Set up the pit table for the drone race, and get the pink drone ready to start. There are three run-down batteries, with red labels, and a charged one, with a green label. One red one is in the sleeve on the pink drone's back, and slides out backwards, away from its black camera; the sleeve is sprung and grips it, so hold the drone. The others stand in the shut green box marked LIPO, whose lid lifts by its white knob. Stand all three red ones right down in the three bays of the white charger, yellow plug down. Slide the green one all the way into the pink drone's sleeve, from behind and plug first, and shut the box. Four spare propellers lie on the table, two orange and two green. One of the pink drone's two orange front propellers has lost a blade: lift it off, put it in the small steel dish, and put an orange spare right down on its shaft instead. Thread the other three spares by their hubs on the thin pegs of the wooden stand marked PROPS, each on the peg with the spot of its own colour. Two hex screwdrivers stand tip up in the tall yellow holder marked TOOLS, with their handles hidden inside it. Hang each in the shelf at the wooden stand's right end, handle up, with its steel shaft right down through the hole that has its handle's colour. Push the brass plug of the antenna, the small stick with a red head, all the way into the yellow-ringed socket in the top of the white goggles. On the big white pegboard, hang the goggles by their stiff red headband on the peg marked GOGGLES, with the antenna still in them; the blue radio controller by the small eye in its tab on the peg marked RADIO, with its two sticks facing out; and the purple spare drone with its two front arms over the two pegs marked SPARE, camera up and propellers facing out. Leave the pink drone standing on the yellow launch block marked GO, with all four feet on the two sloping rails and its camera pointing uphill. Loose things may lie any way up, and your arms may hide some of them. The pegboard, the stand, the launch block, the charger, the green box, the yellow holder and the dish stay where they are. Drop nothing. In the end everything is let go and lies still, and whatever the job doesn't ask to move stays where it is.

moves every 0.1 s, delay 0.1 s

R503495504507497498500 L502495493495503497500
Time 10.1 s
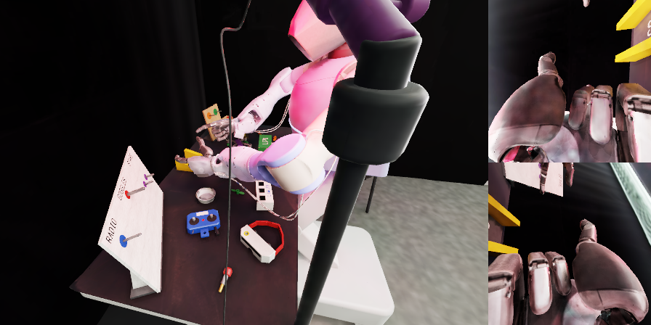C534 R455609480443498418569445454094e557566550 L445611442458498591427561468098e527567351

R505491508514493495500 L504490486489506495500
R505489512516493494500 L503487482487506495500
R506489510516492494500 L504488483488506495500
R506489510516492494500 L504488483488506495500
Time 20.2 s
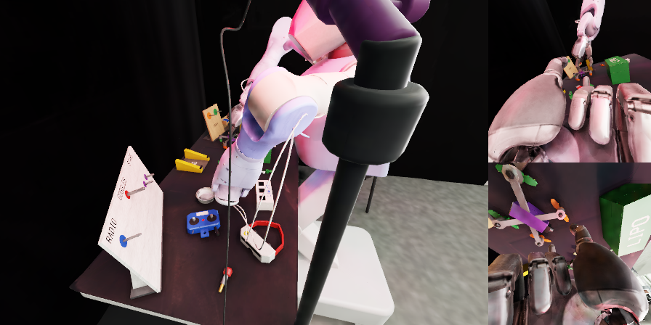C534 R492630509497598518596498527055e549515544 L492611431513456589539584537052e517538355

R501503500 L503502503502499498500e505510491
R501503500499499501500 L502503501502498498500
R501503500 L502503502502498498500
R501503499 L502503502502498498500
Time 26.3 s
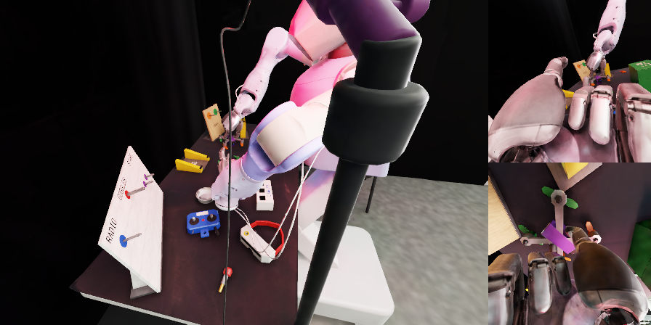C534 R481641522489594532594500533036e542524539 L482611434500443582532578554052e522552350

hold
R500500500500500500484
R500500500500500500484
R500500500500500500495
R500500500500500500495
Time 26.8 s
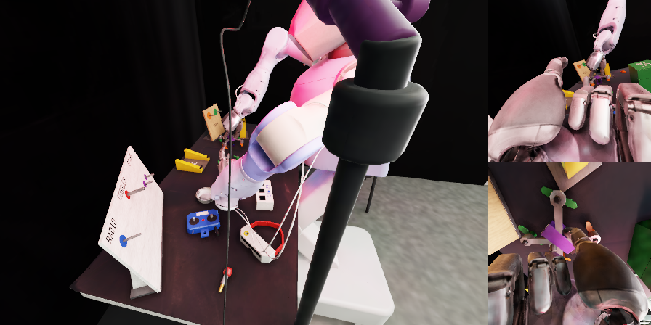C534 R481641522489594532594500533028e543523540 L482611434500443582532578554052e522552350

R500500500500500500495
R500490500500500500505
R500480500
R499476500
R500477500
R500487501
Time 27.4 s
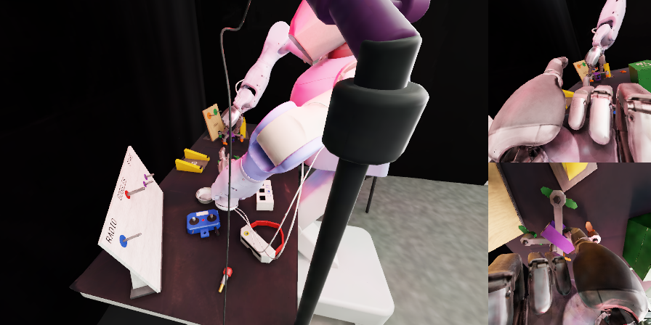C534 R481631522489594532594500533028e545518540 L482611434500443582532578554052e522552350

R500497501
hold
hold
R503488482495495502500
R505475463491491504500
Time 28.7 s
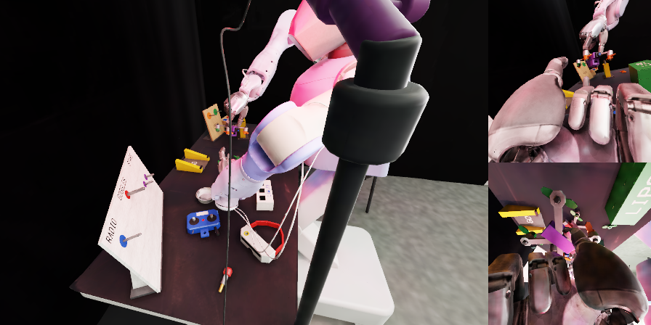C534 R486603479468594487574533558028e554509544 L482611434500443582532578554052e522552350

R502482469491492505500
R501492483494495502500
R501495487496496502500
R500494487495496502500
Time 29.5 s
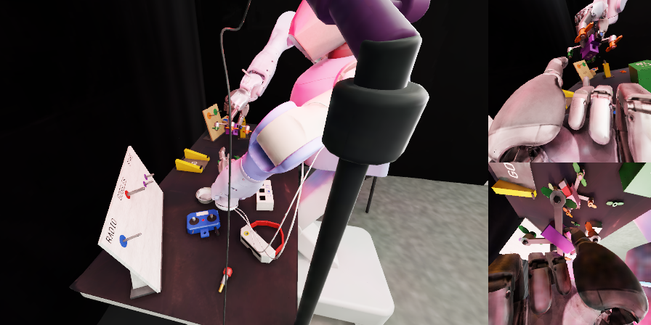C534 R486597467465588469563547562028e552511543 L482611434500443582532578554052e522552350

R499499485494494503500
R499498485494494503500
R499501487493494503500
R499503487493494503500
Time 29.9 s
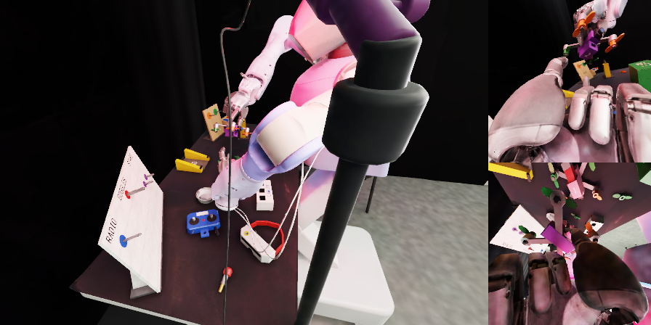C534 R486597461464583458556556562028e549516543 L482611434500443582532578554052e522552350

R499503488494494503500e495522505
R499502490494494503500e497524508
R498503493494496502500
R499502491495496503500
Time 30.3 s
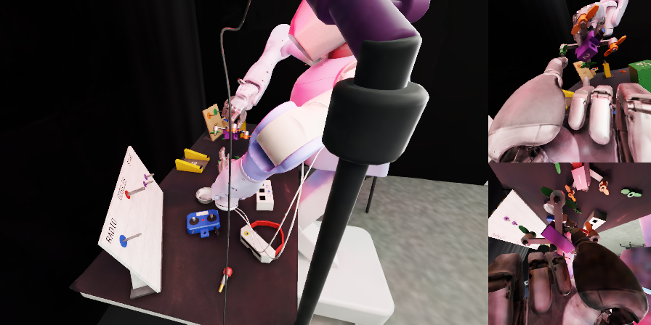C534 R485599456465577448548563561028e546524544 L482611434500443582532578554052e522552350

R500502492496496503500
R499502493496496502500e500522506
R499502493496496501500e502525509
R498502496497498501500
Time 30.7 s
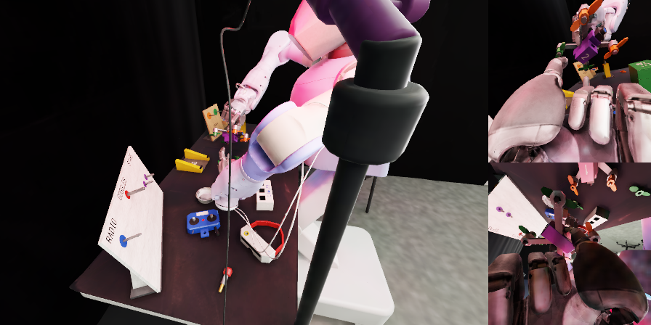C534 R485600453466573441543568560028e545531545 L482611434500443582532578554052e522552350

R499501496497498502500
R500501496497498501500e502515504
R500501496498498501500e503518505
R499501497498498501500
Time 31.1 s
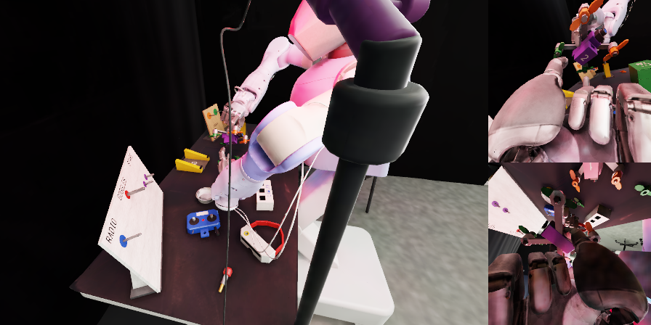C534 R485601452466570438540571558028e545536546 L482611434500443582532578554052e522552350

R499501496498498501500
R499501496497498501500
R500500496497498501500e503518503
R500500496498498501500e505520505
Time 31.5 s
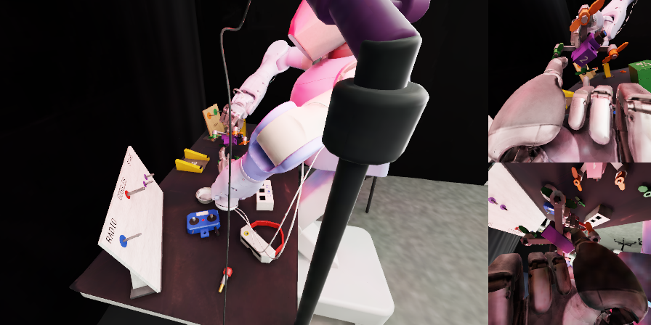C534 R485601450467568434537573557028e545540545 L482611434500443582532578554052e522552350

R499502498498498501500
R499501496498498501500
R499500495497498501500
R499500496497498501500e503517501
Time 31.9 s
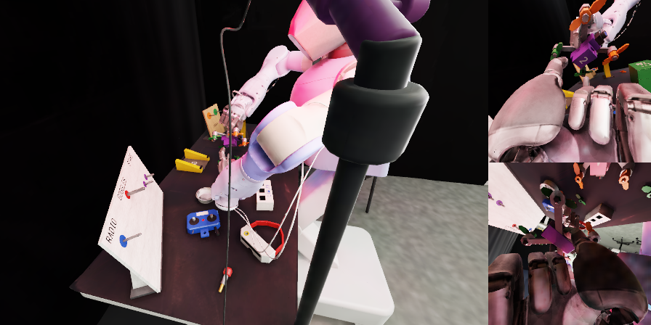C534 R484602448469565431534576556028e546547546 L482611434500443582532578554052e522552350

R500501497498498501500e505519503
hold
hold
hold
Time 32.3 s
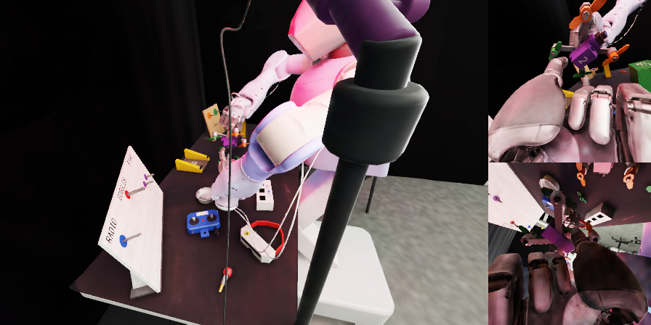C534 R484602448469564430533577555028e546550546 L482611434500443582532578554051e522552350

hold
L500498503500499500500
L500497506
L500496506501499499500
L500496506
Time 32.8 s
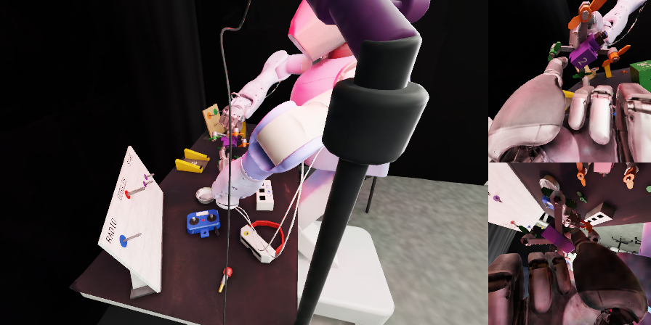C534 R484602448469564430533577555028e546550546 L482611435499443582532577555051e521551350

L500497506
L499497505
L499497505
L500498504
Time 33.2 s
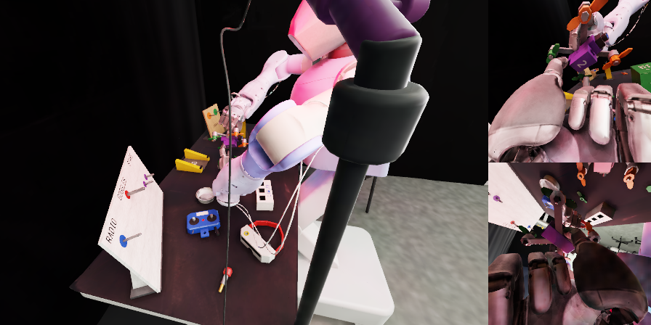C534 R484602448469564430533577555028e546550546 L482609438498442582532577555051e521551351

L500495507
L500492511
L499494509
L499497505
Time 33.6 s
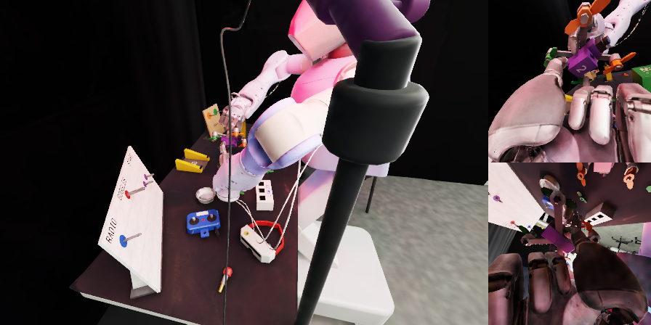C534 R484602448469564430533577555028e546550546 L482607441498442582532577555051e521550351

L500498502501500500484
L500499501501500500484
L500500500500500500494
hold
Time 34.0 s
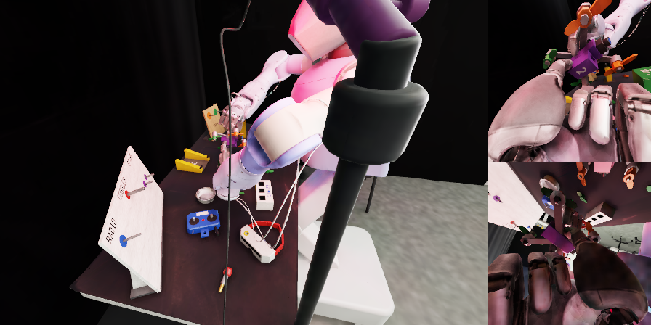C534 R484602448469564430533577555028e546550546 L482607441498442581532577555034e520550352

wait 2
L500500500500500500484
L500500500500500500484
L500500500500500500494
L500500500500500500494
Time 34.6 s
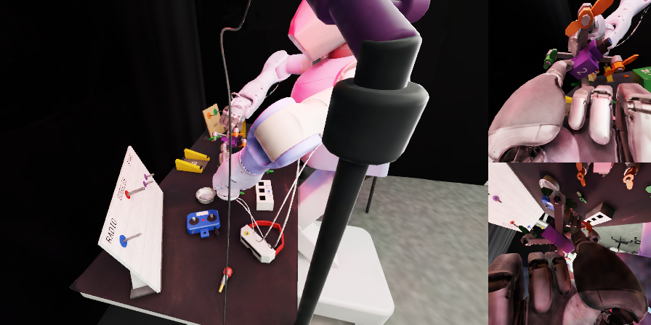C534 R484602448469564430532577555028e546550546 L482607441498442581532577556028e520550352

L500500500500500500494
L500500500500500500504
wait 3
R500499500500500500514
R500499500500500500508
R500500500500500500515
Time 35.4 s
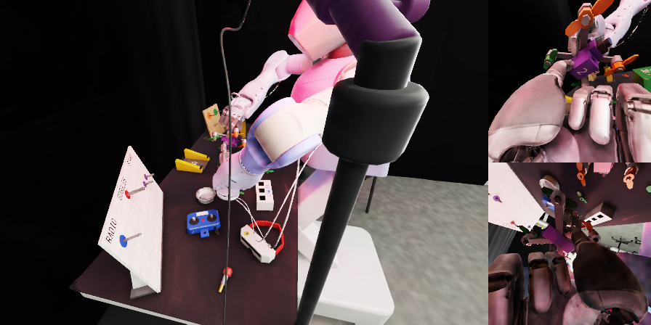C534 R484602448469564430533577555036e547551546 L482607441498442582532577555028e520550352

R501501500500500500513e505511503
R501500500500500500507e506510503
hold
hold
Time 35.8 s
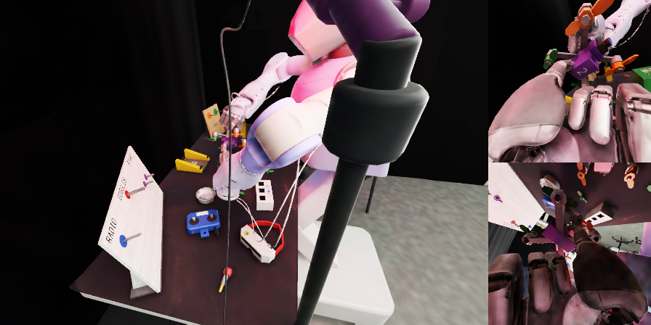C534 R484602448469564430533577555044e547552547 L482607441498442582532577555028e520550352

hold
hold
hold
hold
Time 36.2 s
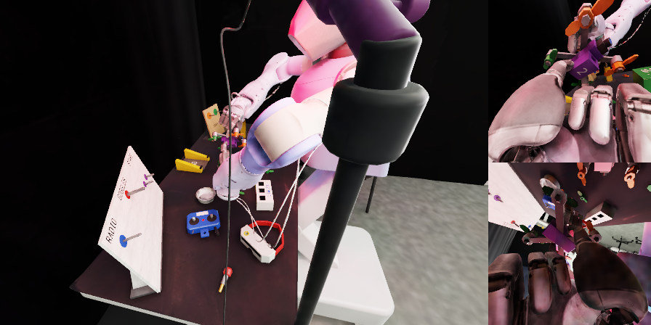C534 R484602448469564429533577555044e548552547 L482607441498442581532577555028e520550352

hold
hold
R502497504
R503493509
R503491511
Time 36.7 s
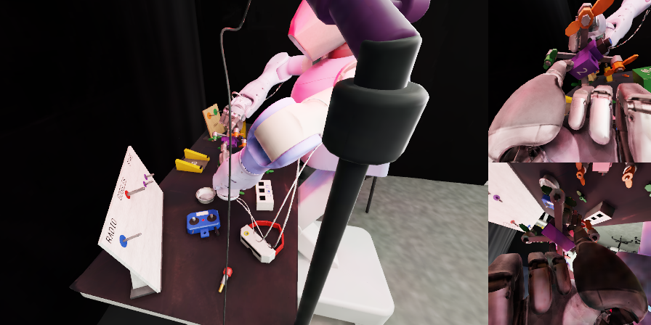C534 R485600450469564429533577555044e549552549 L482607441498442581532577555028e520550352

R503492509
R499495510502501499500e509502507 L495498497503495498500
R496498512503501498500e507503505 L490496494505490496500
R495500512503501498500 L490497493504490495500
